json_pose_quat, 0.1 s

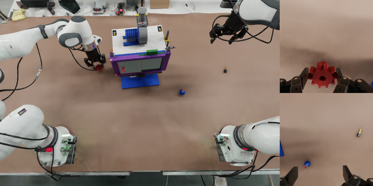R 439 -383 337, -5 2 -100, -3 -100 -2, 86. L 474 314 43, -26 -9 -96, 25 -97 2, 56. Camera -51 23 935, 35 0 -94, 0 -100 -1
{"right": {"position": [0.439, -0.383, 0.337], "rotation": [0.008, -1.000, 0.015, 0.023], "gripper": 0.086}, "left": {"position": [0.474, 0.314, 0.043], "rotation": [0.029, 0.983, 0.124, -0.134], "gripper": 0.056}}

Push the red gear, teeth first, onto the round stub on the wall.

{"right": {"position": [0.440, -0.359, 0.349], "rotation": [0.021, -0.994, 0.071, 0.085]}, "left": {"position": [0.475, 0.312, 0.087], "rotation": [0.064, 0.981, 0.125, -0.138], "gripper": 0.016}}
